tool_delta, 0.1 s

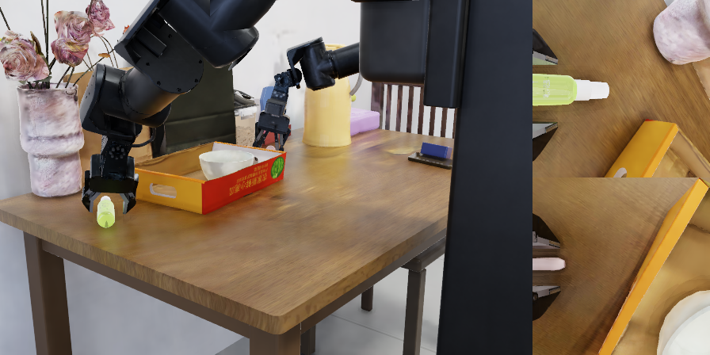R 1 371 1573, -21 98 -5, -97 -21 10, 40. L -312 367 1136, -26 81 52, 95 14 27, 58. Camera 395, 0 26 97, 100 0 0

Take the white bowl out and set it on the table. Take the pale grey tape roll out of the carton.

R499500490500500500501 L505498480500500500501
